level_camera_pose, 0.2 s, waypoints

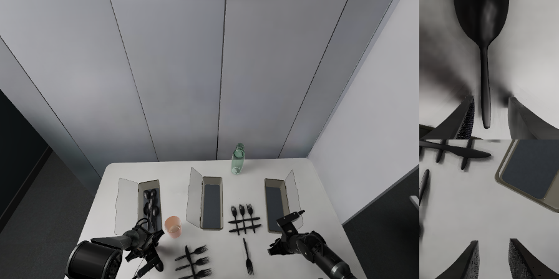R 286 851 245, -6 95 30, 94 -5 34, 26. L -260 960 254, -12 99 11, -74 -2 -67, 28. Camera 976, 0 73 68, 100 -1 0
R571713311494595530594495534026 L435740314488599511426498433028

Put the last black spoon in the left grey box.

R571713311494595530594495534027 L436741315489599513426500433028
